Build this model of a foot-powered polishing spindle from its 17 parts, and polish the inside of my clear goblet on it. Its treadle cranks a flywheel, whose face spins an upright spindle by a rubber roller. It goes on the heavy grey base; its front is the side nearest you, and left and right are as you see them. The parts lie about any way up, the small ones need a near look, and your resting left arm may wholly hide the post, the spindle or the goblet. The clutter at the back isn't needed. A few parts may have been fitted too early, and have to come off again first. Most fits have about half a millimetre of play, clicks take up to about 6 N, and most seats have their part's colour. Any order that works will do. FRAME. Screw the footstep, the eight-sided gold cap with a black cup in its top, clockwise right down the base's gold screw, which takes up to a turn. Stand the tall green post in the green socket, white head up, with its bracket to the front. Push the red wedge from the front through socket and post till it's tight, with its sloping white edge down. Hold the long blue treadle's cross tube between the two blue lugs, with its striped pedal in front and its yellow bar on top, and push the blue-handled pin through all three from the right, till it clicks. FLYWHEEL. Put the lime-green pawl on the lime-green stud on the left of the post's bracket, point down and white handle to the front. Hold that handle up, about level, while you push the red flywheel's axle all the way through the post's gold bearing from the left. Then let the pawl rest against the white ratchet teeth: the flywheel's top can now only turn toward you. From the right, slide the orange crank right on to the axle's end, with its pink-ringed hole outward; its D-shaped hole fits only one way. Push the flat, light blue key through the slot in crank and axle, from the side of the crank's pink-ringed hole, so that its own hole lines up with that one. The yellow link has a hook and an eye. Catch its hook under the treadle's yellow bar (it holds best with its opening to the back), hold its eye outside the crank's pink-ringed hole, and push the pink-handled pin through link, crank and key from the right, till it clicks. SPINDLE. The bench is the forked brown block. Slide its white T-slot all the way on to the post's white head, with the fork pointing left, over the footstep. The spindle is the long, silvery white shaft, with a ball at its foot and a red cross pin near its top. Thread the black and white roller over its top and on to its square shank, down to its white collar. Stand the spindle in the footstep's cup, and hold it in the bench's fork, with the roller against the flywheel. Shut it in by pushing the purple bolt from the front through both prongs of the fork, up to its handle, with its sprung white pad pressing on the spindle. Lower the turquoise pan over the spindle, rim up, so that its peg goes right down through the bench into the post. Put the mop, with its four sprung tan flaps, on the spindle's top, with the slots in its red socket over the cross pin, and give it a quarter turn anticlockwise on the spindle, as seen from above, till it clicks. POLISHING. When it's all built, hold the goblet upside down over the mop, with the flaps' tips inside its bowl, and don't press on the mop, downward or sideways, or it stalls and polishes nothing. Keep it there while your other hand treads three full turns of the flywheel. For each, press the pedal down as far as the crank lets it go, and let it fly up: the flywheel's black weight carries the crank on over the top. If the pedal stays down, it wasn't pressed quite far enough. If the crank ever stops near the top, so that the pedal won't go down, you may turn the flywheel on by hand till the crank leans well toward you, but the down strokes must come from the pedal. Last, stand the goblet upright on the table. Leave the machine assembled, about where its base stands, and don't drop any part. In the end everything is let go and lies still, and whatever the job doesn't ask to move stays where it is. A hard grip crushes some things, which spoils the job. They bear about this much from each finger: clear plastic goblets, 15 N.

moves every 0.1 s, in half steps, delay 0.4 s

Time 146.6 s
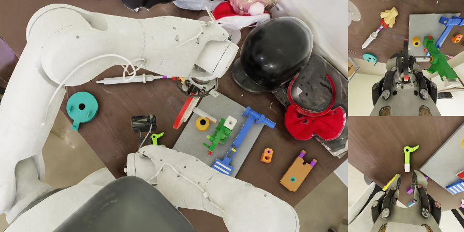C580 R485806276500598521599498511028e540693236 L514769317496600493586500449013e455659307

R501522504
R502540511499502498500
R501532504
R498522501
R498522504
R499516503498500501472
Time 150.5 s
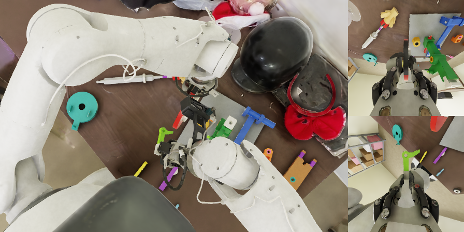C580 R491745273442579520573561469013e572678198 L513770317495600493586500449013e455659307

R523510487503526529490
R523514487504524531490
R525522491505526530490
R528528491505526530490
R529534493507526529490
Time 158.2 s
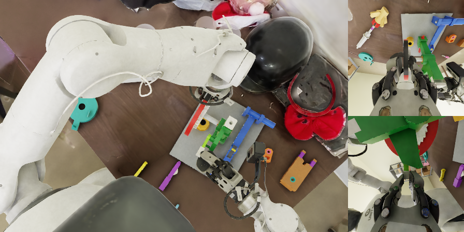C580 R516768274428510569489596475013e578716168 L522770313494600493586501449013e462661303

hold
L508500494500498500508
L517500489
L523500487
L521502488
L521502488
L519500490
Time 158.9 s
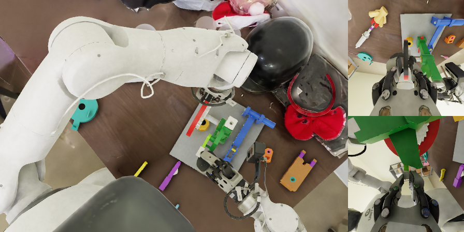C580 R516768274428510569489596475013e578716168 L523770312494600493587502450013e463661302

L513500491
L510500493e513496484
L511500495e514496481
L511500495
L511502495
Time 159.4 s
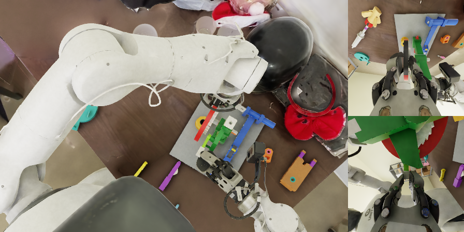C580 R516768274428510569489596475013e578716168 L528770309494600493586501450013e467663300

L511502495
L505500497
hold
hold
hold
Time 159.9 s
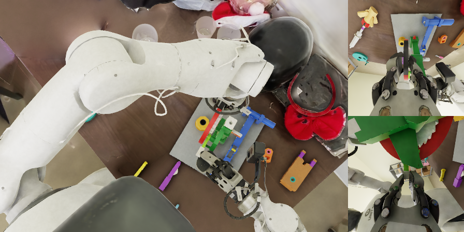C580 R516768274428510569489596475013e578716168 L531770307494600493587501450013e469664297

R500504500506500498490
R500506500513500494490
R499506498508500494514
R499502498502500499510
R500500500500500500507
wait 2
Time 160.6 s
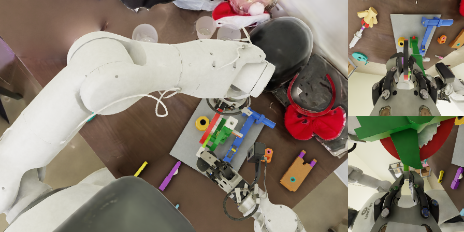C580 R516768274428508569491598480013e578717168 L531770307494600493587502450013e470664297

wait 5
R507500493
R513500487
R516500487
R512498489
R511498491
R512498492
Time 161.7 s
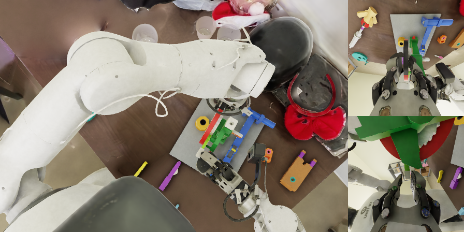C580 R517768273428508569492598480022e578717168 L531770307494600493587501450013e470664297

R512498492
R512498492
R507500496
hold
hold
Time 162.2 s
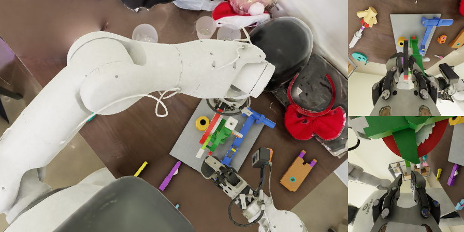C580 R519768271428508569492598480022e578716165 L531770307494600493587501450013e470664297

hold
L500500500499500498514
L500500500499500498510
L499500503500500500506
L501500504
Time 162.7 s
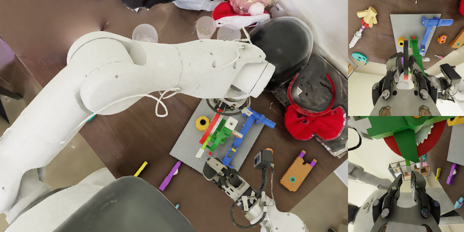C580 R520768270428508569492598480022e577716164 L531770307494600493587501450013e470664297

L501500504
hold
hold
hold
hold
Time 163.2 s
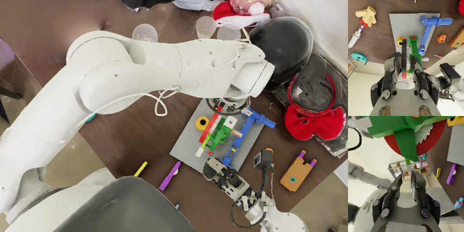C580 R520768270428508569492598480022e578715164 L531770307495600492586500450023e469663297

hold
R506502498498494487519 L501472502
R511502495497486471519 L503444505
R515498497500484464511 L490436507497500492500
R513498498500484464500 L473442503492500484500
R513500498502484463500 L449462495485500477500
R515498497505484463500 L437476489480500470500
R515500497506482465500 L428492485478500471500
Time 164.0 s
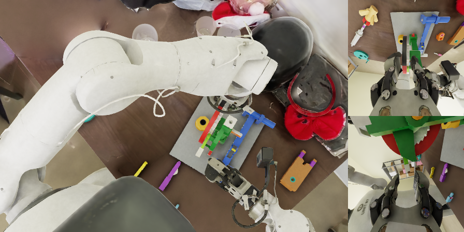C580 R522769269426519564506598479039e578712164 L531764307495600491586500449023e466660297

R513500498506482465500 L428500485478502471500e387488544
R513500498507482467500 L429514487478502471500
R512500499511482469500 L430524492480500473500
R507502500506488479500 L454520492485498484500
R507500500507488481500 L481508496494498494500
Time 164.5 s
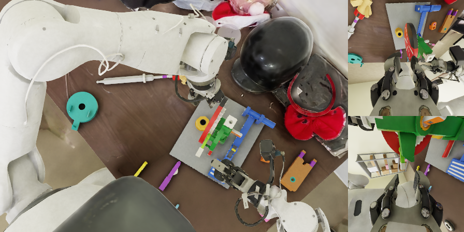C580 R525769268427540555537591484039e579706165 L520757306516596479583476450023e446651307

R511504498510482472500
R513504498515480468500
R512502499516480470500
R514502500514480471500
R513502501517478472500
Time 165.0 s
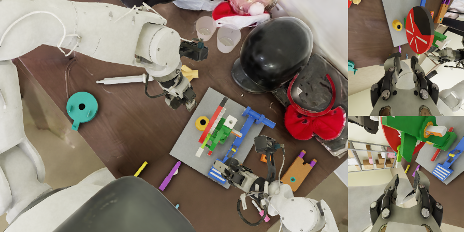C580 R528770268432555548562578498039e580701167 L507761304532588466576454454023e427654314

R513504501518478473500
R512506499518478476500
R513504501519476475500
R513504501519476475500
R511504502520476480500
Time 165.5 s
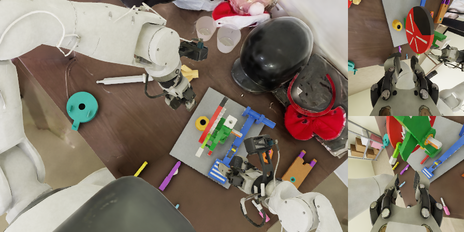C580 R532771268440566545579557522039e580698167 L507761304533588466576454454023e427654314

R513506501520474480500
R516508502520476480500
R514508503521476481500
R514508503522474483500
R517508503521474484500
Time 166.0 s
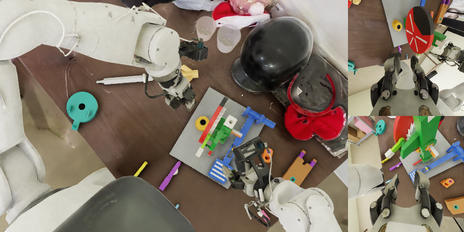C580 R535772268444570545581533549039e580697167 L507761304533588466576454454023e426654314

R517508503521474484500
R515508504522472486500
R515510504521472488500
R516512506520472487500
R515512504520470487500
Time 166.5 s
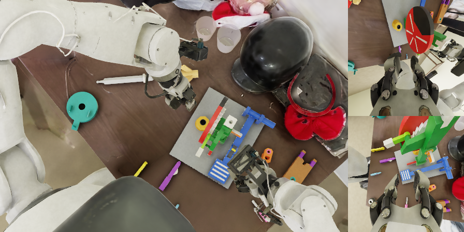C580 R538774268445570545569508572039e580698167 L507761304533588466576454454023e426654314

R513510506519470490500
R514512507518470491500
R514512507517468489500e501494531
R516512506517468489500e501484538
R518514505517468489500
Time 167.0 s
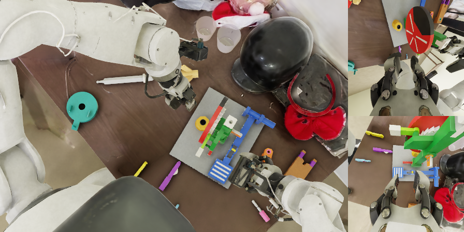C580 R542776269441569542546485588039e580701169 L507761304533588466576454454023e426654314

R518514505517468489500
R516514506515466490500
R516518506512466489500e494486552
R519518507512466489500e492484553
R521518506513466487500
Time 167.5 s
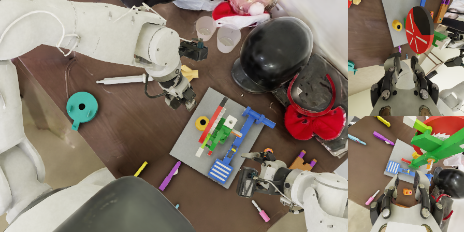C580 R544778269436568535519469593039e580701176 L507761304533588466576454454023e426654314

R522518507511466488500
R519518507508466487500
R517520508510466486500
R516522506507464486500
R519522507504464485500
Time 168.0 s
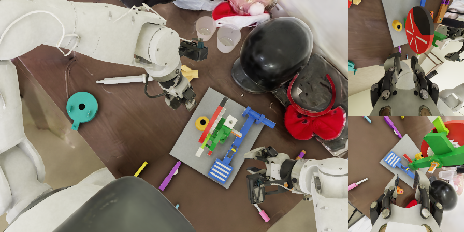C580 R548782271432570522483456588039e578699189 L507761304533588466576454454023e426654314

R520522508506466484500
R520524508506466484500
R519526507502466482500
R520526508501466480500
R520526508500468478500
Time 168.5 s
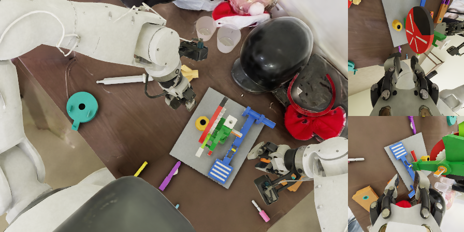C580 R553786272437577506450454573039e574699202 L507761304533588466576454454023e426654314

R523526509499470477500e465492549
R523528509498470475500e463490549
R528526510497472471500
R527524511497476471500
R521522510497480473500
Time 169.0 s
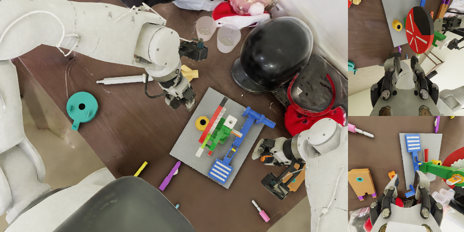C580 R558792274452587490423463553039e567700213 L507761304533588466576454454023e426654314

R517518508496486479500
R516514506496490483500
R512514504498494487500
R509512503498496487500
R508512502497494488500
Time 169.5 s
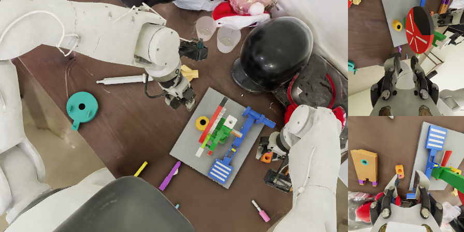C580 R564799275476595479408485535039e560699223 L507761304533588466576454454023e426654314

R508512504497494488500
R509512503498496489500
R504508502498496494500e484498513
R501504502e489496509
R504500502
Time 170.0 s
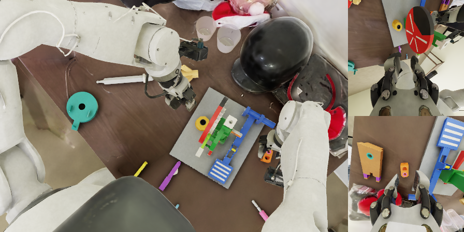C580 R567801276488596476405496531039e556700226 L507761304533588466576454454023e426654314

R504498502
hold
hold
hold
hold
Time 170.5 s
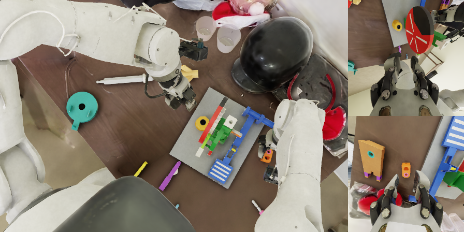C580 R568803277493597475404501529039e554700228 L507761304533588466576454454023e426654314

R498524494
R497546488
R494540484
R497530488
R499528491
R497522492500502500461
R497508495500502500461
R501502497500500500475
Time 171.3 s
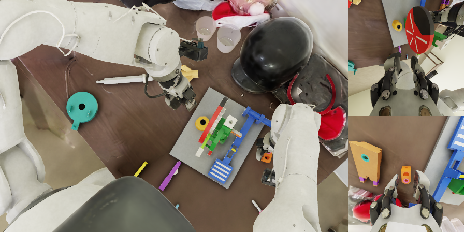C580 R568809275494597475404501528039e554703228 L507761304533588466576454454023e426654314

R499502498499500503475
R499502498501500502475
R499486498
R499472498
R499460503
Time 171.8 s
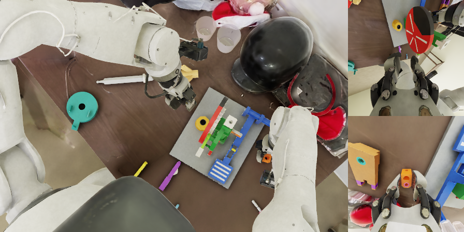C580 R568812274494597475404501529026e554705228 L507761304533588466576454454023e426654314

R499458503
R499474503
R501490502e493492504
hold
hold
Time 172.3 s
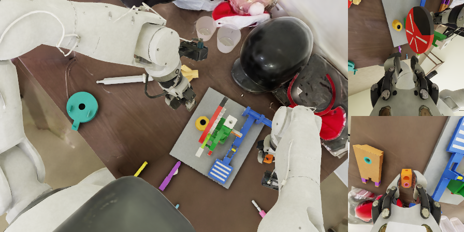C580 R568807274494597476404501529026e555700227 L507761304533588466576454454023e426654314

hold
hold
hold
R498498501504512509490
R498496501510524519490
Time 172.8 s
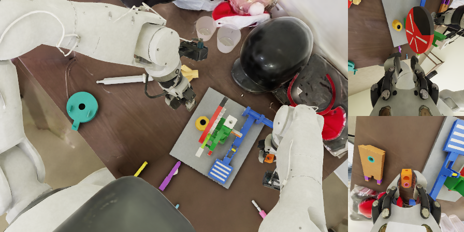C580 R568804274494597476404501529026e556698226 L507761304533588466576454454023e426654314

R502496499514530522490
R498498497514532522490
R496496498513532523490
R499494498512532521490
R497496499510534519490
R494496499508534519490
R496496498508534519490
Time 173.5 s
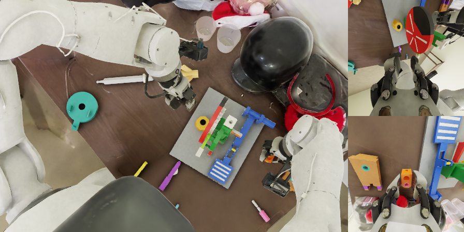C580 R567803274474596489414482548026e562698219 L507761304533588466576454454023e426654314

R496494501507534517490
R494494499506536516490
R494494502506536516490
R494492499504536517490
R496492501503536515490
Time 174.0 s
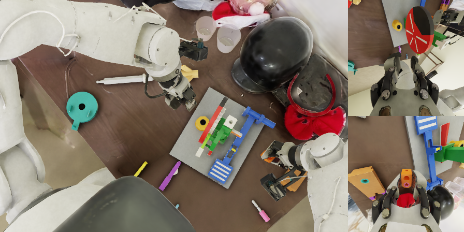C580 R567801275458590509437464569026e570699209 L507761304533588466576454454023e426654314

R494494499500536514490
R494492502498538516490
R494492502497538514490
R493494500497536514490
R491492501494536513490e508494473
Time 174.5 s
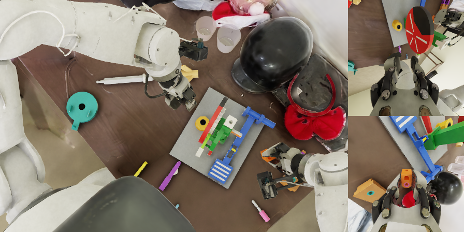C580 R566799276452584527468455583026e575699199 L507761304533588466576454454023e426654314

R493492500493536514490e507494474
R493490500492534513490
R496490501491536511490
R492488503489534512490
R492488503487534513490
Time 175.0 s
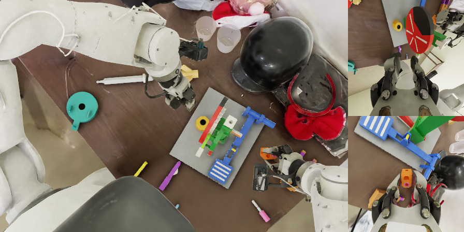C580 R565797277454579541505456590026e578699190 L507761304533588466576454454023e426654314

R492488503487534513490
R492488503487532513490
R492488503486530514490
R492488503483530514490
R492488503481530515490
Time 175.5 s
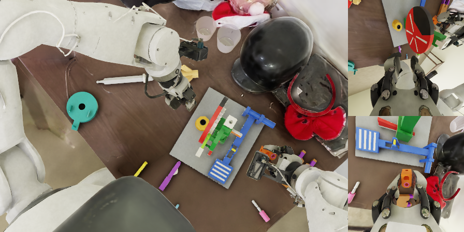C580 R564795278460579547538468587026e579699185 L507761304533588466576454454023e426654314

R492488503481530515490
R492490503481528515490
R492488503479526516490
R493488504478526517490
R496488505478526517490
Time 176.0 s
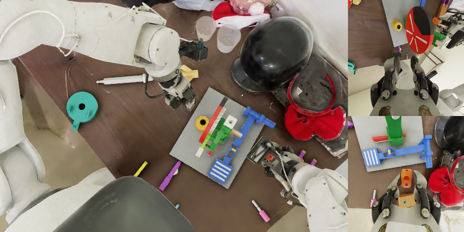C580 R562792278463581545565488575026e579698184 L507761304533588466576454454023e426654314

R495490503479526519490
R497492502479524519490
R496492501477524520490
R497492502477524520490
R497492502478522522490
